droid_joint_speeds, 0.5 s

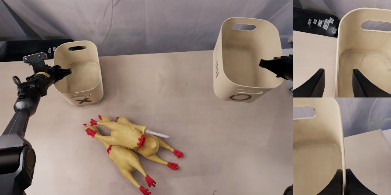R joints -23 94 -90 18 46 -16, 448 -426 336, 75 -8 -66, -19 -98 -10, 3. L joints 2 127 -93 -10 16 2, 589 332 143, 75 3 -66, 12 -99 10, 34. Camera 71 -3 905, 44 -3 -90, -6 -100 0

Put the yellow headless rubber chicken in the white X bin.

[0.00, 0.00, 0.00, 0.00, 0.00, 0.00, 1.00, -0.02, -0.42, 0.20, -0.05, 0.24, 0.28, 0.65]
